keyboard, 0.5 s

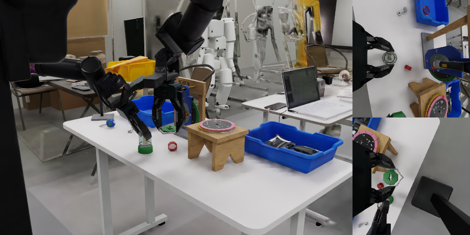R -28 397 1153, 1 100 0, -90 1 43, 66. L -125 473 1296, 43 86 27, 54 0 -84, 48. Camera 540, 0 30 96, 100 1 0

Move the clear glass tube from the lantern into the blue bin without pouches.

R> x41 L> a1 r60 x44
